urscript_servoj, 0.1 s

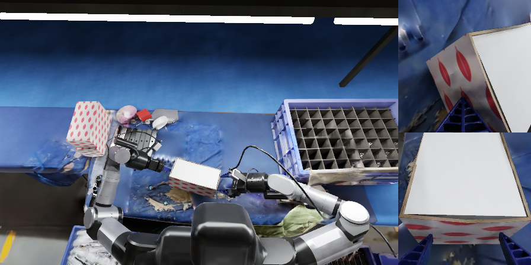R joints -61 -85 74 -123 43 -26 30, 302 -63 100, 9 85 -52, 95 -23 -21, 73. L joints -30 52 -1 -91 100 95 88, 359 187 103, 0 -75 -66, -32 -63 71, 0. Camera 77 27 1132, 44 2 -90, 3 -100 -1
servoj([-1.0611, -1.4803, 1.2960, -2.1382, 0.7437, -0.4517, 0.5167]) # right
rq_move(75) # right
servoj([-0.5255, 0.9143, -0.0208, -1.5883, 1.7455, 1.6605, 1.5292]) # left
rq_move(255) # left

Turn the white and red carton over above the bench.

servoj([-0.7058, -1.4051, 1.0822, -2.1269, 0.4669, -0.4298, 0.3159]) # right
rq_move(77) # right
servoj([-0.5945, 0.9754, -0.1264, -1.4674, 1.8595, 1.6693, 1.3654]) # left
